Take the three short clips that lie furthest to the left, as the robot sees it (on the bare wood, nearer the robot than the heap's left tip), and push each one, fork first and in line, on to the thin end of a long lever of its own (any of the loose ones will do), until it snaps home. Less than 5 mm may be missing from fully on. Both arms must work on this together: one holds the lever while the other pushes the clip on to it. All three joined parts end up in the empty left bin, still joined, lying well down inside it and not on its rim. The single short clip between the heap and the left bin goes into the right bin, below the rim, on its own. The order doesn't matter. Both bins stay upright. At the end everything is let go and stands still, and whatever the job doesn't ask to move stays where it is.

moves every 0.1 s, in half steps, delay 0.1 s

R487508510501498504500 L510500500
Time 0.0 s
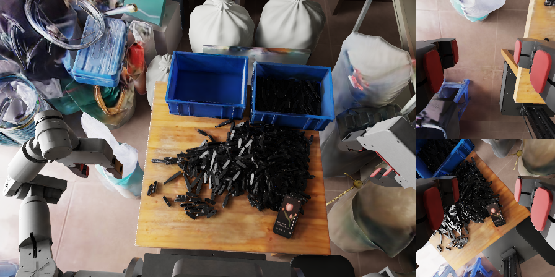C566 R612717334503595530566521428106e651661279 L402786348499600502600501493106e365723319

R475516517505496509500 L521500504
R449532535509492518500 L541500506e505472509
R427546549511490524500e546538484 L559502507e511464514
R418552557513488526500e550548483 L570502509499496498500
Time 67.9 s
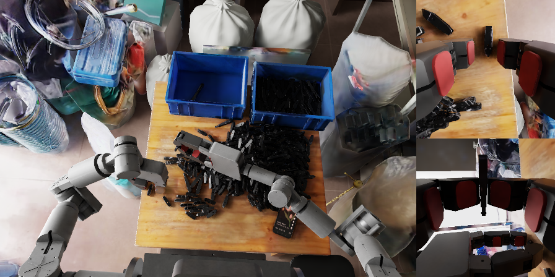C566 R469786380412518544515598491002e616771283 L444819344500600500404500529050e389743322

L500500500
L500500500
L500500497
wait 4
L500500500500500500494
L501502502500500500494
L501504502500500500488
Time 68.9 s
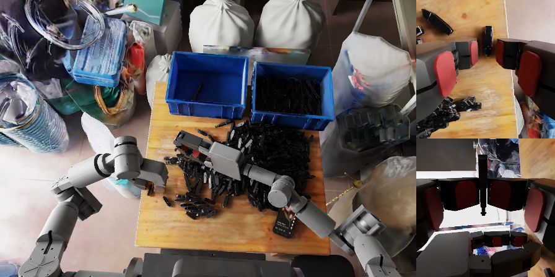C566 R469786380412518544515598491002e616771283 L444819344500600500404500529038e389743322

L500504500500500500488
L500506500500500500493
L500506500500500500495
L500504500500500500496e506512495
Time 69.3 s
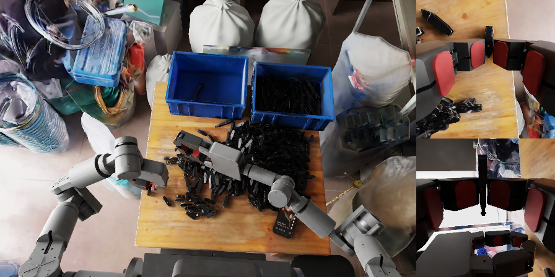C566 R469786380412518544515598491002e616771283 L444820343500600500404500529003e390744322

Le508510497
L500490500
L500478500500500500504
L500458500499488498500
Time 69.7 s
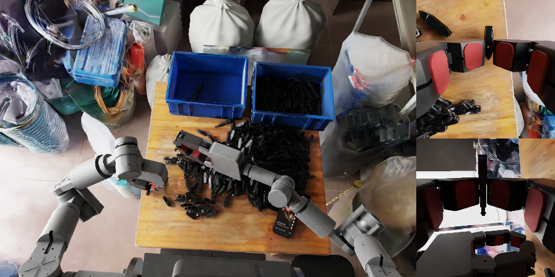C566 R469786380412518544515598491002e616771283 L443820343499600499404500529002e391744321

L500440500499478498500
L498448501499450498500
L497464500496426498500e489468511
L496474498495416497500e476468508
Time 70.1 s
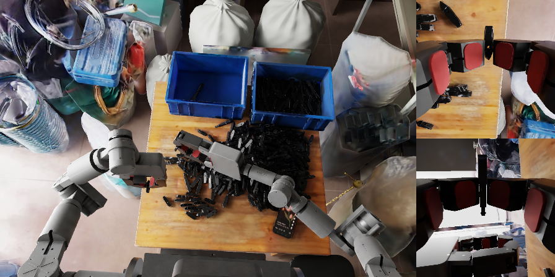C566 R469786380412518544515598491002e616771283 L444809343501600498400501501002e392740324

L498476497495412497500
L496478498496410498500
L499480498493410498500e480480503
R483504495 L499480498493410498500e472470504
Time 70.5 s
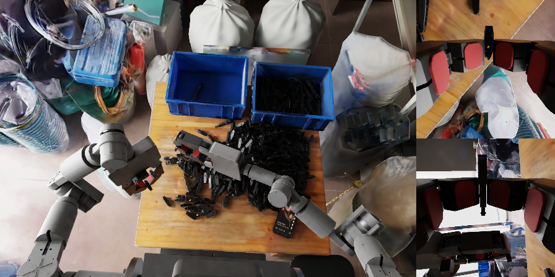C566 R469786380412518544515598491002e615771283 L443804343505600496421502438002e390736325

R464506490501498502499 L496476498492410499500
R434512478 L496478498492410499500
R410518469 L497478500492410499500
R419514462 L496478498489410499500e476474501
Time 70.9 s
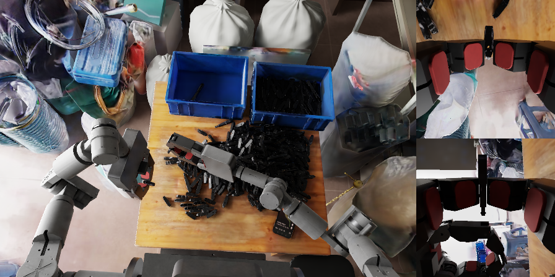C566 R460789377412517544515599492002e609772282 L442800343508600495479497402002e386733325

R439508461 L496480498487410500500e471468502
R464504470 L499478498487410500500
R486500478 L497478500487412503500
R497500490 L496478501487414503500
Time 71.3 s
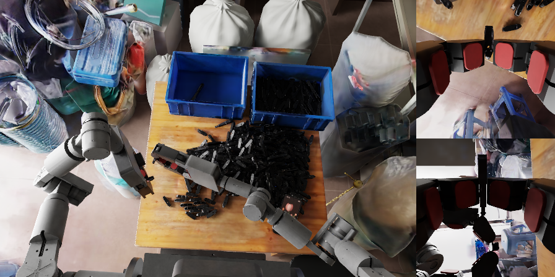C566 R448792369412517543515598492002e598775276 L441795342512599493545488412002e383729325

L497480502488416501500e482480499
L504486512490440500500e486478501
L510490523494462499500
L510494523497482500500
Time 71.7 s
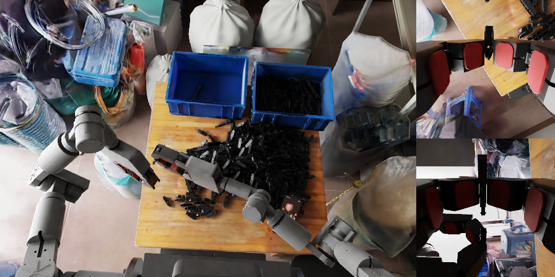C566 R448792369412518543516598492002e598776275 L441791344515599492583483447002e381725325

L509498518
L507500509
hold
hold
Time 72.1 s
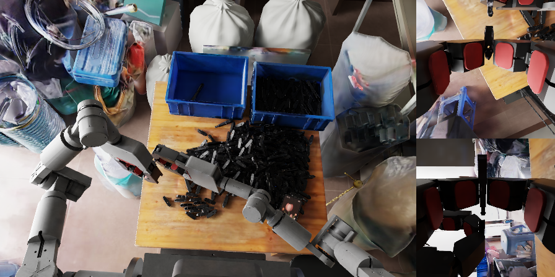C566 R448792369412518543516598492002e598776275 L443791347516598492586482452002e382724326

hold
L501500504
L502502509
L503502510
L504500512
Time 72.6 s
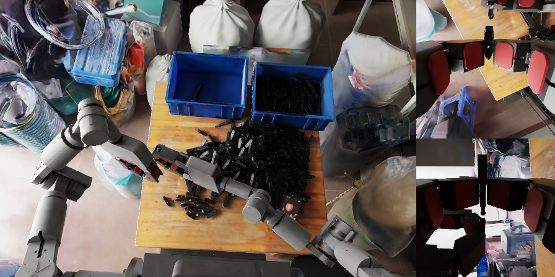C566 R448792369412518543516598492002e598776275 L443791348516598491586482452002e383724326

L503500510
L503500508
L504502505
L502504503
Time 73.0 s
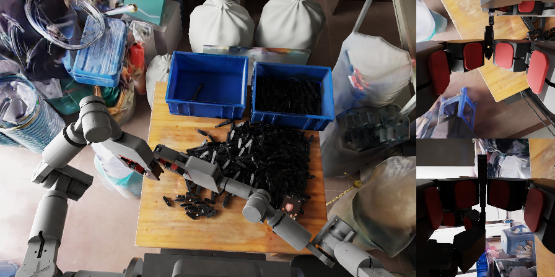C566 R448792369412518543516598492002e598776275 L444791350516598491586482452002e384723327

L502506503
L503506500
L503506500
L501506502
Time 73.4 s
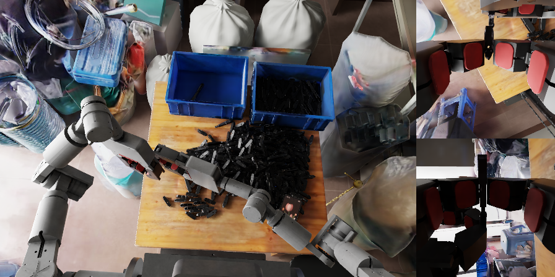C566 R448792369412518543516598492002e598776275 L444792350516598492586482452002e384724327

L501504502
Le510510500
L501498504e511506501
L502494506
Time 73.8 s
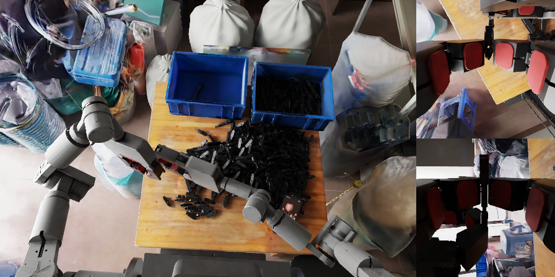C566 R449792369412518543516598492002e598776275 L445792351516598492586482452002e385724327

L503494510
L505496513
L504498512507500515500
L504498512515500529500
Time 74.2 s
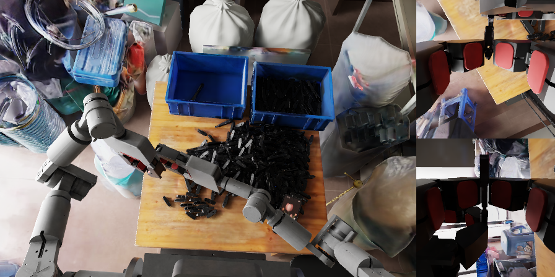C566 R449792369412518544515598492002e598776275 L445792352514599492586484451002e387723327

L504498512504500505500
L506500508489500476500
L505500506484500467500
L505500503484498467500
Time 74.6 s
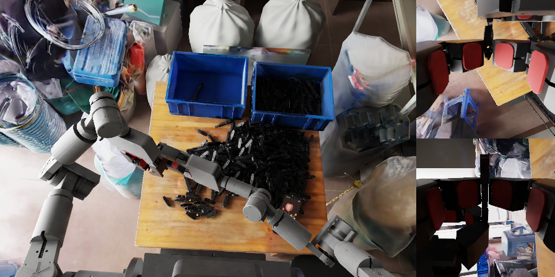C566 R449791370412517545515599492002e598776275 L447792354516598491585482451002e389722328

L501500502497498492500e496516495
L500500503508500517500e535500509
L500500503507500512500
hold
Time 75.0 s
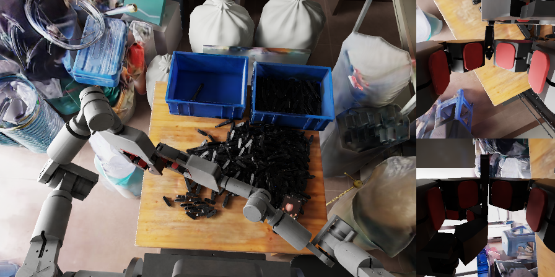C566 R449791370412517544515598491002e598776275 L446792354519598489585478452002e387724327

hold
hold
hold
R500500500500500500540
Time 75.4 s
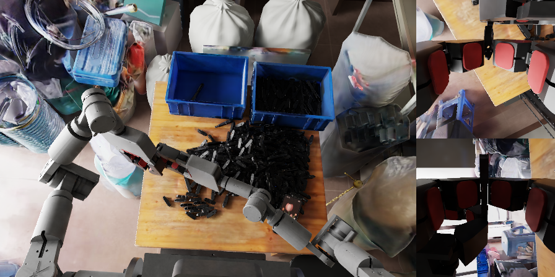C566 R449791370412517544515598491002e598776275 L447792354519598490585479451002e388724327

R500498500500500500540
R502500499500500500540
R503498500500500500540
R515496493500500500540
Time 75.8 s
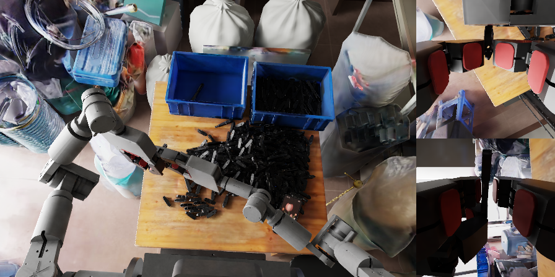C566 R449791369412517544515598491061e598776275 L447792354519598490585479452002e388724327

R527494486500500500529
R555492480500500500524
R576490474500502500506
R595494492 L504490512504512499500
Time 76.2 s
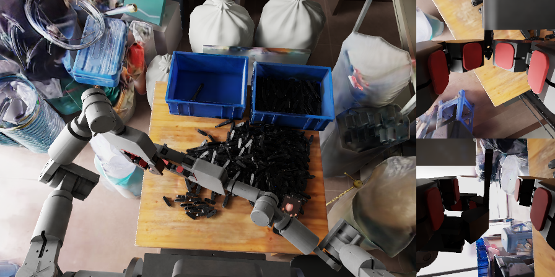C566 R456789365411517543515599492106e606778272 L447792354519598490585479452002e388724328

R604492510 L506480523510522497500
R611486525 L508460549522544496500
R617486536 L510444568531562494500
R618484540 L513436579536570494500
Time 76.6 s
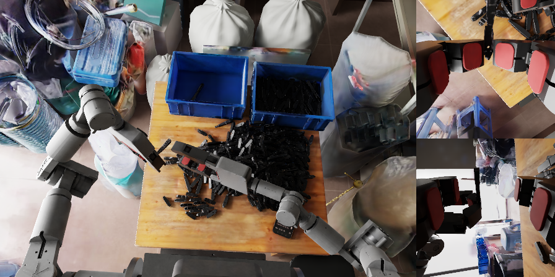C566 R478786367412517544515598491106e626774272 L448786362520598497569484430002e388720328

R618484537 L517436580539572498500e515470506
R614482535 L527446586540572502500e526478505
R608482535 L535454590541574504500
R578486522e545468493 L544460592542574508500
